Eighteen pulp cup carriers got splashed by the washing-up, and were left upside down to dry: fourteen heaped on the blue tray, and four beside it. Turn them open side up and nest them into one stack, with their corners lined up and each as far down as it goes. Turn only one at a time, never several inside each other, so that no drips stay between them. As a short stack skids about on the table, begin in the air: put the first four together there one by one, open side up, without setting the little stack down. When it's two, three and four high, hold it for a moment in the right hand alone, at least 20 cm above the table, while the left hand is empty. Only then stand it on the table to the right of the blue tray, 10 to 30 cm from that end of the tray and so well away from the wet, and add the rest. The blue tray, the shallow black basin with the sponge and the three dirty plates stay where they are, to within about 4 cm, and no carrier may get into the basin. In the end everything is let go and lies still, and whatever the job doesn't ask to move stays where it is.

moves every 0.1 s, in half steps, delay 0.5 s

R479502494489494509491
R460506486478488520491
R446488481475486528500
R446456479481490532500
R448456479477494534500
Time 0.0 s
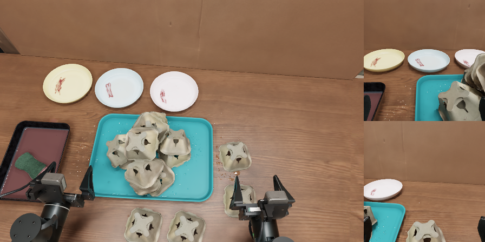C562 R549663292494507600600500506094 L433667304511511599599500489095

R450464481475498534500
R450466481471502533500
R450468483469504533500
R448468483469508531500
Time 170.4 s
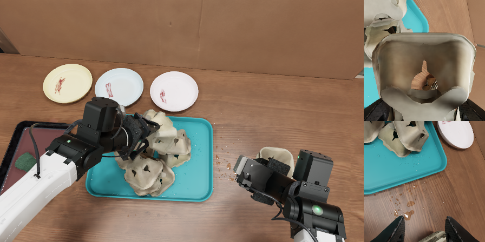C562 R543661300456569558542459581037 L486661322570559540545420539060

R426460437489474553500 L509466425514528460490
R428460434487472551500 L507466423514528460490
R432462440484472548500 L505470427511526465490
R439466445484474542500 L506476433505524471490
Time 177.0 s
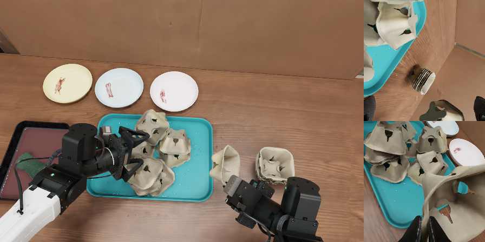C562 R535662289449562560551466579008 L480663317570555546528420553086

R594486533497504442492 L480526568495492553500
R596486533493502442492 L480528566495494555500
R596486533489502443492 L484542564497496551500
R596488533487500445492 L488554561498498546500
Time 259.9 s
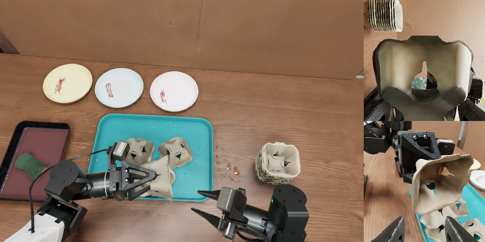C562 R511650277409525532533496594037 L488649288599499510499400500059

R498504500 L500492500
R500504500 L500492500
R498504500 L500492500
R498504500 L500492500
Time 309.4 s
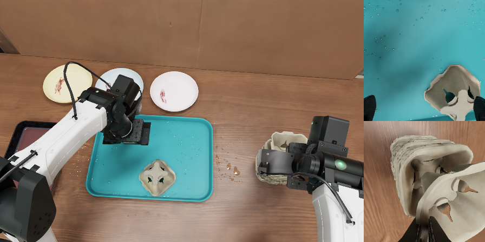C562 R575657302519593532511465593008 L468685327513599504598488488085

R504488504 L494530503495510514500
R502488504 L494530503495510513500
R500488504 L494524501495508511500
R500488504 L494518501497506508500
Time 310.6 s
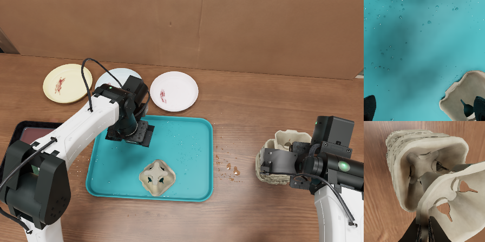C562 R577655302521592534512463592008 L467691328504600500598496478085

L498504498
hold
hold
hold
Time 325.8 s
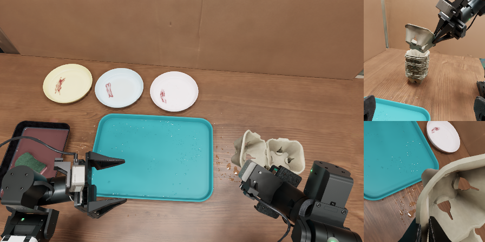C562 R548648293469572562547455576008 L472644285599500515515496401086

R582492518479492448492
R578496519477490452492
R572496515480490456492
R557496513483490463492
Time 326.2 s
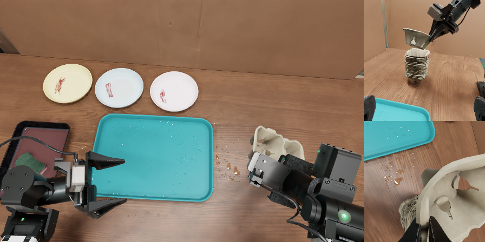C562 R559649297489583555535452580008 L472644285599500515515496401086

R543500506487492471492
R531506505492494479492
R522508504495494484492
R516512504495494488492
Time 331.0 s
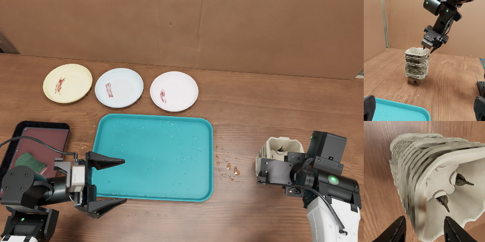C562 R576663298518592535510463592037 L472644285599500515515496401086

R557492467513512491500
R532502479506504495500
R525504484506500495500
R525502488506500495500
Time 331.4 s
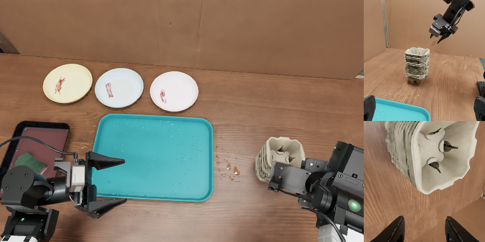C562 R583651292529585545518449584037 L472644285599500515515496401086

R525502486506502495500
R521500488504500496500
R515502491504500498500
R513502493504500498500
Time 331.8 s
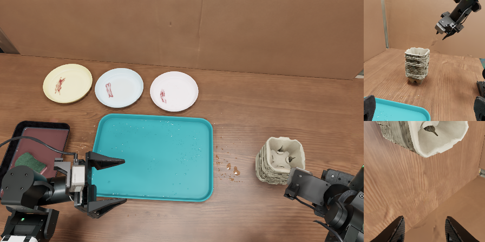C562 R592650287536580548523442578037 L472644285599500515515496401086

R511502493
R511502493502500498500
R514500495504500496500
R510500497
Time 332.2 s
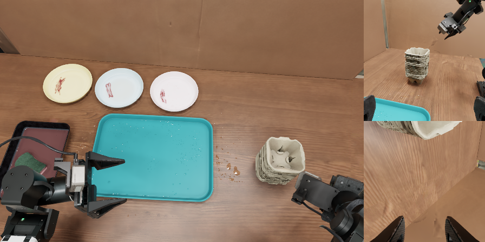C562 R596650284539577550525439575037 L472644285599500515515496401086

R504502498
hold
hold
hold
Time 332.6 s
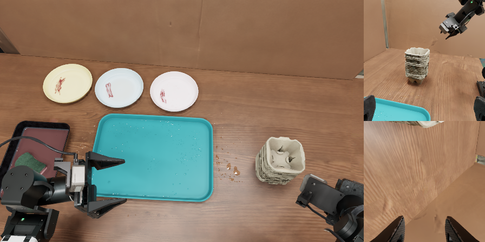C562 R599650282541576551526437573037 L472644285599500515515496401086

hold
hold
hold
hold
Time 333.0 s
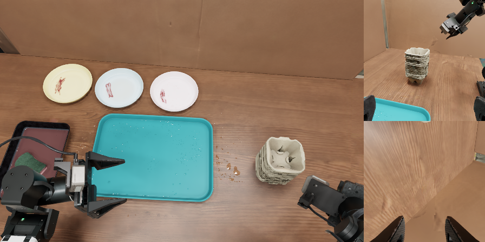C562 R599650282541575551526436572037 L472644285599500515515496401086

hold
hold
hold
hold
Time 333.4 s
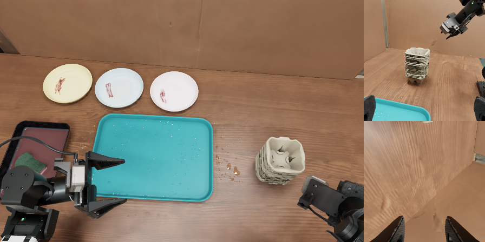C562 R599650282541575552525436573037 L472644285599500515515496401086

hold
hold
hold
hold
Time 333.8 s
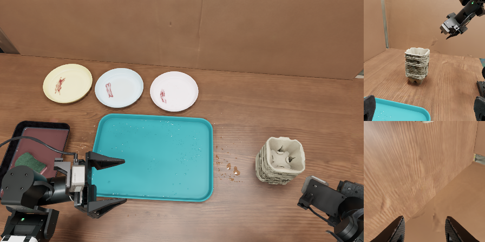C562 R599650282541575552525436573037 L472644285599500515515496401086

done
